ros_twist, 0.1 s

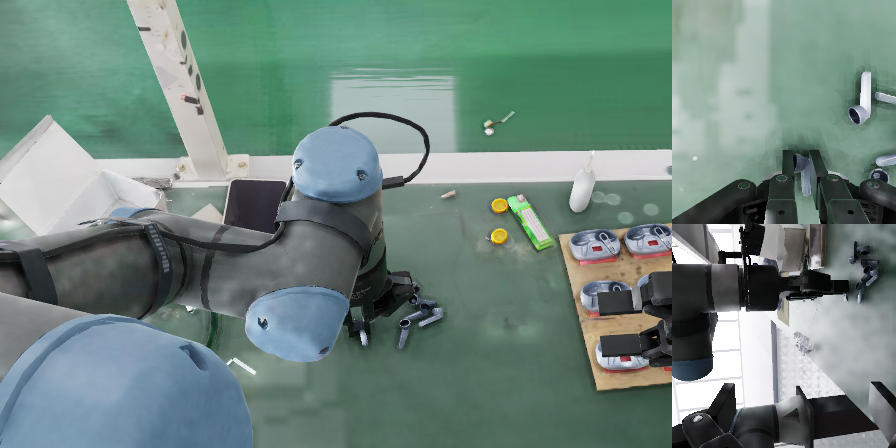R 347 -169 151, 2 98 -20, -1 -20 -98, 88. L 414 71 14, -1 1 -100, 19 -98 -1, 13. Camera -1 2 879, 54 10 -84, 5 -100 -9

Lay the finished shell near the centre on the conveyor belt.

right_twist: {linear: {x: 0.000, y: 0.000, z: 0.000}, angular: {x: 0.00, y: 0.00, z: 0.00}}
right_gripper: {position: 0.088}
left_twist: {linear: {x: -0.001, y: 0.000, z: 0.062}, angular: {x: 0.00, y: 0.00, z: 0.00}}
left_gripper: {position: 0.000}
